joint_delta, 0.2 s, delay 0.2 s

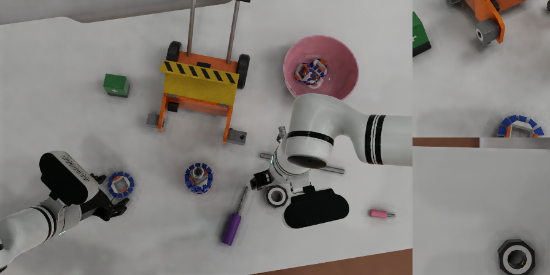R joints 62 89 -159 -81 73 62 -113, 289 -145 50, 0 0 -100, -8 100 0, 58. L joints -38 -75 171 86 -40 -10 -28, 318 171 28, 31 -40 -86, -79 -61 0, 58. Camera 152 9 975, 25 -4 -97, -15 -99 0

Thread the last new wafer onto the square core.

R500500500500500500500501 L504469472470414482600501
